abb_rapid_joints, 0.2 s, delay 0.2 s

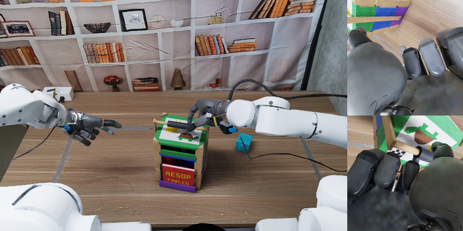R joints 9 -62 -67 -145 40 -66 -5, 495 -22 275, -6 45 -89, -96 22 17, 32, tips -61 -143 232, -59 -184 231, -28 -136 138, -7 -141 132, 7 -152 120. L joints -92 77 161 -118 -81 38 1, 497 233 259, -15 -83 -54, 41 44 -80, 77, tips -77 123 222, -78 214 221, -32 148 126, -15 158 120, 5 162 111. Camera -182 47 963, 73 -2 -68, -4 -100 -1
T_ROB_R: MoveAbsJ [8.7,-61.8,-66.8,-145.0,40.4,-65.8,-5.1], vmax, fine, tool0;
T_ROB_R: g_MoveTo 31.7;
T_ROB_R: Set_thumb [-61.3,-142.7,231.6];
T_ROB_R: Set_index [-58.9,-184.0,230.8];
T_ROB_R: Set_middle [-28.1,-136.2,137.7];
T_ROB_R: Set_ring [-6.8,-140.8,132.5];
T_ROB_R: Set_little [6.8,-152.2,120.4];
T_ROB_L: MoveAbsJ [-91.6,77.2,161.2,-117.6,-81.1,38.2,0.9], vmax, fine, tool0;
T_ROB_L: g_MoveTo 76.6;
T_ROB_L: Set_thumb [-76.8,122.9,221.7];
T_ROB_L: Set_index [-77.8,214.5,221.0];
T_ROB_L: Set_middle [-31.6,148.0,125.6];
T_ROB_L: Set_ring [-15.4,157.6,120.3];
T_ROB_L: Set_little [4.6,161.9,111.2];

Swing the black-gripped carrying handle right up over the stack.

T_ROB_R: MoveAbsJ [10.4,-64.1,-65.3,-145.7,41.3,-65.0,-2.6], vmax, fine, tool0;
T_ROB_R: g_MoveTo 34.1;
T_ROB_R: Set_thumb [-60.9,-143.4,231.5];
T_ROB_R: Set_index [-58.7,-183.5,230.7];
T_ROB_R: Set_middle [-28.2,-136.2,137.6];
T_ROB_L: g_MoveTo 79.1;
T_ROB_L: Set_thumb [-76.7,123.2,221.7];
T_ROB_L: Set_index [-77.6,213.9,221.1];
T_ROB_L: Set_middle [-31.6,148.0,125.5];
T_ROB_L: Set_ring [-15.5,157.7,120.2];
